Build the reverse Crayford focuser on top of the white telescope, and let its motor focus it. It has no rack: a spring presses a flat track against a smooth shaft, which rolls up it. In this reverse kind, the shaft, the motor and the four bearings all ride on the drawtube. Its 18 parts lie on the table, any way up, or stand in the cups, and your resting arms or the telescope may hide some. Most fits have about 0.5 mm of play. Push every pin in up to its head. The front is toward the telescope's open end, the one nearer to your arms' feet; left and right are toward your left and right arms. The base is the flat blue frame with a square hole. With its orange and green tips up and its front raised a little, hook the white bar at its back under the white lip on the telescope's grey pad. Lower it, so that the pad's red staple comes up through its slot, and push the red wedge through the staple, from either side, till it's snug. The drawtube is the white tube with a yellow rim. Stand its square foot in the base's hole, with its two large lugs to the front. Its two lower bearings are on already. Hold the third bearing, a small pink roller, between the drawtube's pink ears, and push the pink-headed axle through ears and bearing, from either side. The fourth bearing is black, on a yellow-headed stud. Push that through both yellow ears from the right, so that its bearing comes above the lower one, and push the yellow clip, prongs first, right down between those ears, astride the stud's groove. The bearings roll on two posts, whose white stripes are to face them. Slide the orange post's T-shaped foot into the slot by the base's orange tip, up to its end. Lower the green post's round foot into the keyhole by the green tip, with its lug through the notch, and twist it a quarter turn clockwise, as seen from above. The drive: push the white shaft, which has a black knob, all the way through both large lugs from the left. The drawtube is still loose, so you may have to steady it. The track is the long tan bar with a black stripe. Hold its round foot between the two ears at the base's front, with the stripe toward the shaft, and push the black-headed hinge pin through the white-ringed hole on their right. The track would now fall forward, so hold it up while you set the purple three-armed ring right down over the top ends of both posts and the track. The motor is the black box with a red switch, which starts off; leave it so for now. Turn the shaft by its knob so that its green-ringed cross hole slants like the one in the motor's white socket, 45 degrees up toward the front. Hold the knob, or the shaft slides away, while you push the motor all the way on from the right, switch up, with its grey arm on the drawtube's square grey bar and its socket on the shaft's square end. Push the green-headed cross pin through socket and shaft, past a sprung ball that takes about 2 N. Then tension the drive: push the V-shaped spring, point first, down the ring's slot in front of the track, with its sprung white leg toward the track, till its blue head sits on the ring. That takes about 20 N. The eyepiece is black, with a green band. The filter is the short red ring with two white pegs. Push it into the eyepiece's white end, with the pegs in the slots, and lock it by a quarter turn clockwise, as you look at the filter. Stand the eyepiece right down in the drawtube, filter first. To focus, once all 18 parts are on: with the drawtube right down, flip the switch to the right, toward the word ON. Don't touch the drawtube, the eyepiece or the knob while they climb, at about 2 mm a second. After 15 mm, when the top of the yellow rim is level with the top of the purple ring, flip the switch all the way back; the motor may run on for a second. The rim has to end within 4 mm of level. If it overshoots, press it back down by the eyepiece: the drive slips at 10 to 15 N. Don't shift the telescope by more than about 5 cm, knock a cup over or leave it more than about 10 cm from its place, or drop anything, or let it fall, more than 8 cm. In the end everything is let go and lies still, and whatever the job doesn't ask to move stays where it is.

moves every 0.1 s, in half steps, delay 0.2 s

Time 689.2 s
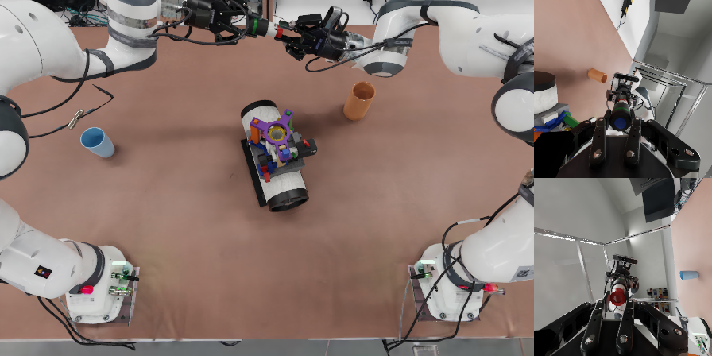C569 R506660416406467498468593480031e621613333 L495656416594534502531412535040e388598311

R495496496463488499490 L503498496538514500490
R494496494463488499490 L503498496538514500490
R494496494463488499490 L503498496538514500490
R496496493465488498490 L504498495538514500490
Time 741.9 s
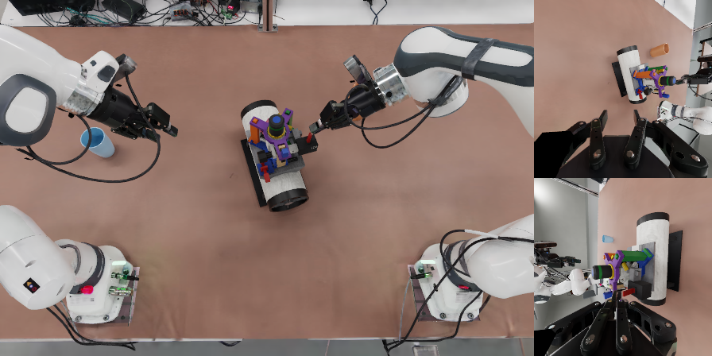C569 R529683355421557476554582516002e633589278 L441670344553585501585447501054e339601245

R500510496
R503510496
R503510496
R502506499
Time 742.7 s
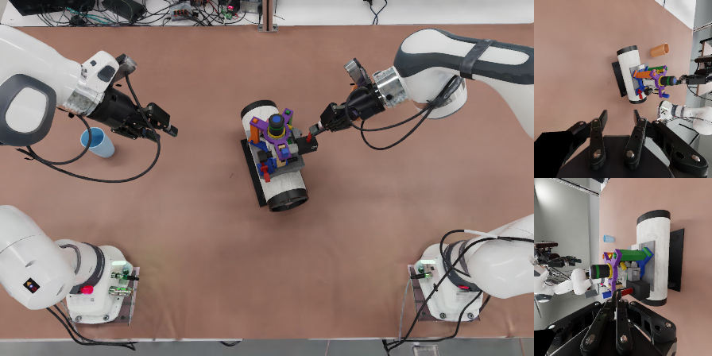C569 R529684354420555476552584515002e632589279 L441670344553585501585447501054e339601245

hold
hold
hold
hold
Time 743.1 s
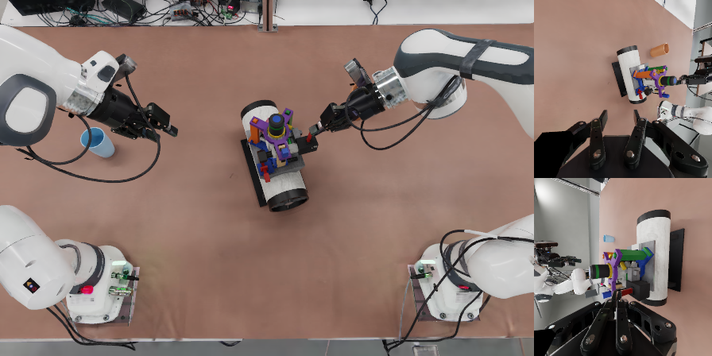C569 R529684354420554476552584515002e632589279 L441670344553585501585447501054e339601245

hold
hold
hold
hold
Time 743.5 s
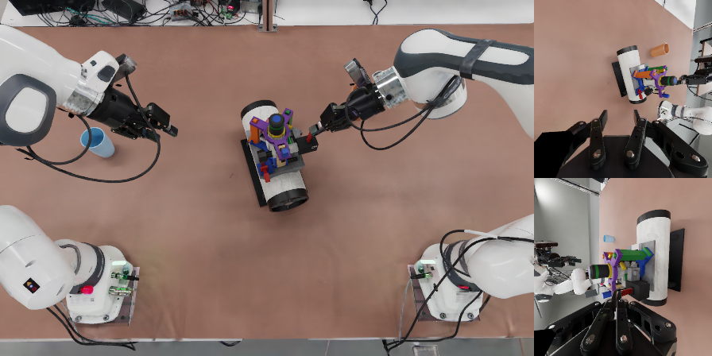C569 R529684354420554476552584515002e632589279 L441670344553585501585447501054e339601245

hold
hold
hold
hold
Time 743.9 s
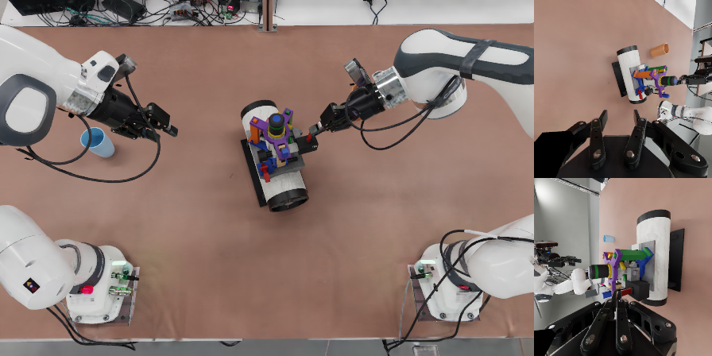C569 R529684354420554476552584515002e632589279 L441670344553585501585447501054e339601245

hold
hold
hold
hold
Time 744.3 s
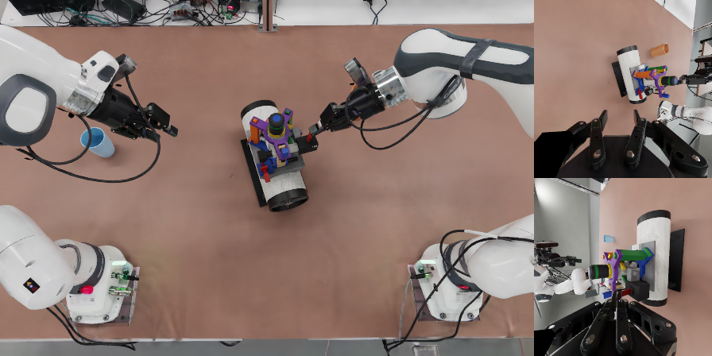C569 R529684354420554476552584515002e632589279 L441670344553585501585447501054e339601245

hold
hold
hold
hold
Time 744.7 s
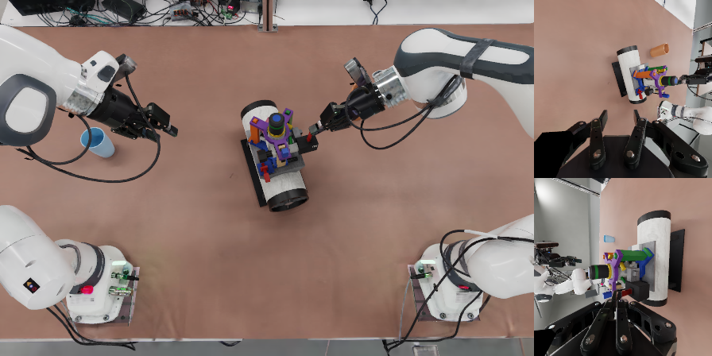C569 R529684354420554476552584516002e632589279 L441670344553585501585447501054e339601245

hold
hold
hold
hold
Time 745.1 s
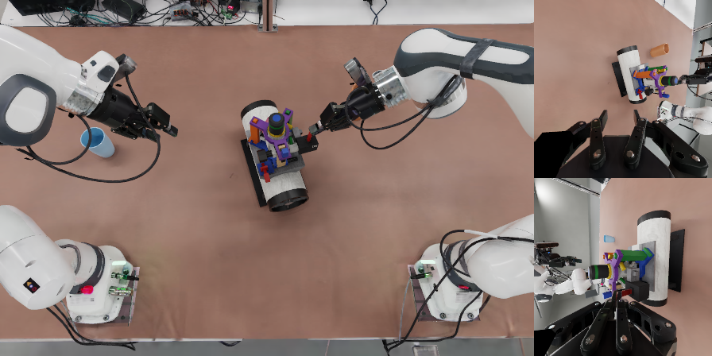C569 R529684354420554476552584516002e632589279 L441670344553585501585447501054e339601245

hold
hold
hold
hold
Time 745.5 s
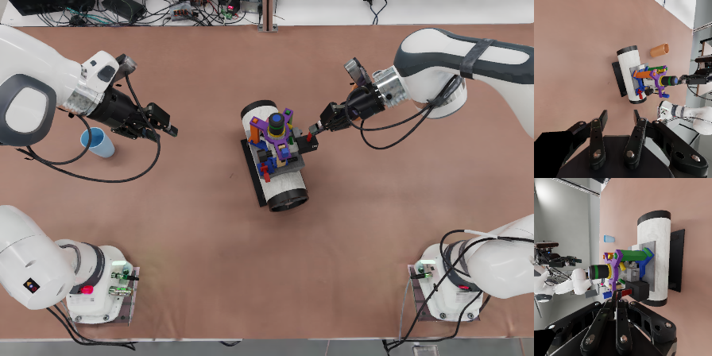C569 R529684354420554476552584516002e632589279 L441670344553585501585447501054e339601245

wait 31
R495500498
R489500497
R485500497
R480500497
R478502496
R476502497
R475502500
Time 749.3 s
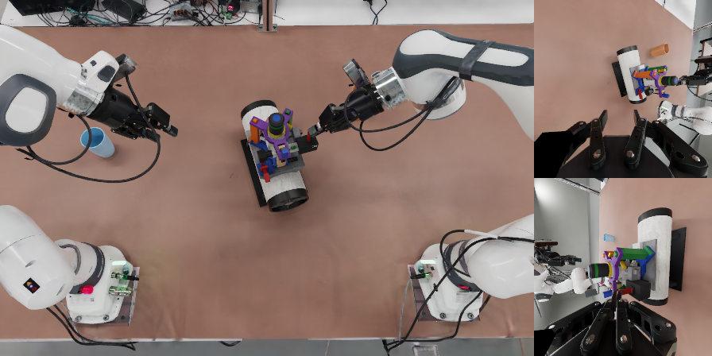C569 R528684353420555475552584516002e632589279 L441670344553585501585447501054e339601245

R473502501
R470504500498500501498
R470504500
R473504505
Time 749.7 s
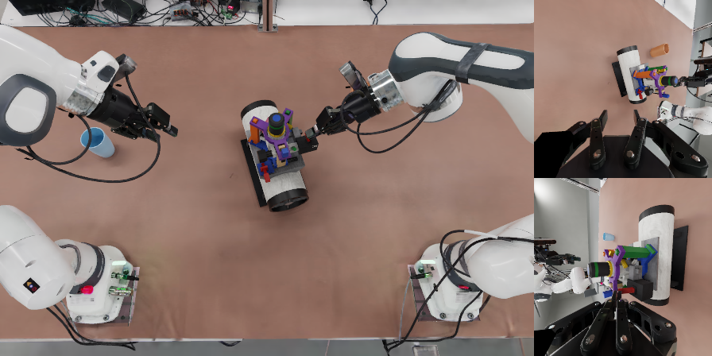C569 R526684351421555475553583516002e632589278 L441670344553585501585447501054e339601245

R478504510
R480504513
R480504513
R480504513
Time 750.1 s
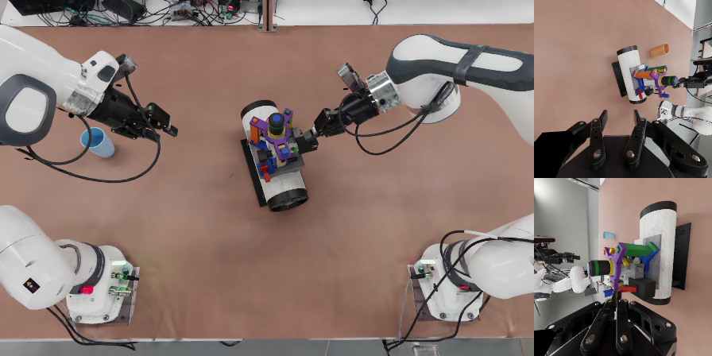C569 R525684350421555474553583516002e632589278 L441670344553585501585447501054e339601245

R480504513
R480504513
R482506512
R483506511
R483506511
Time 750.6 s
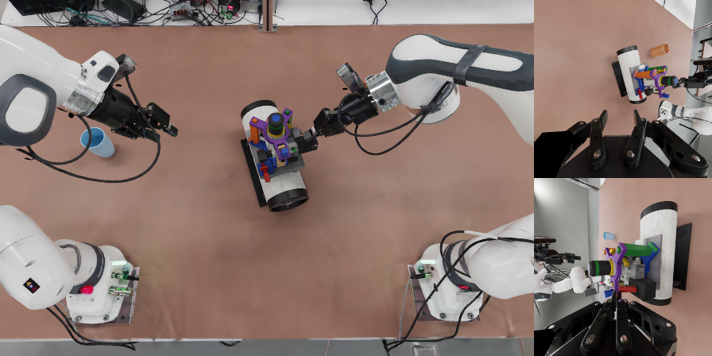C569 R525684350421555474553583516002e632589278 L441670344553585501585447501054e339601245

R484506513
R484506513
R484506513
R484508513
R484508513
R484508513
R484508513
R489504508
R492502506
R497500504
R501498502
R505494504
R506492506
R509490509
R511488512
R514486513
R514484513
R514488509
R514492504
